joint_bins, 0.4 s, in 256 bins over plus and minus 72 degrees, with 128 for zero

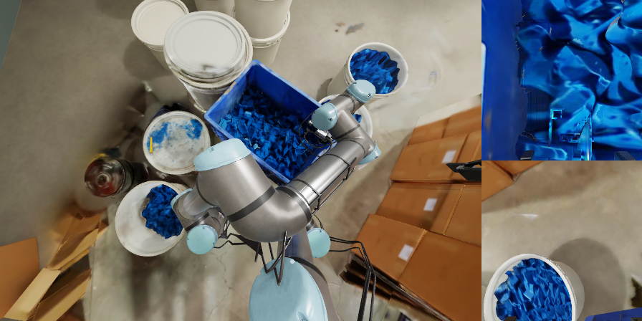R joints 35 -112 92 -88 -94 -92, 316 -481 982, 12 -29 -95, -58 76 -31, 87. L joints 35 -53 71 -99 -100 -15, 462 -285 615, -22 4 -97, 63 77 -12, 64. Camera 248 74 1308, 13 1 -99, 2 -100 -1

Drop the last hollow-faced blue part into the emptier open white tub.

128 128 128 128 128 128 253 128 129 131 125 128 128 186
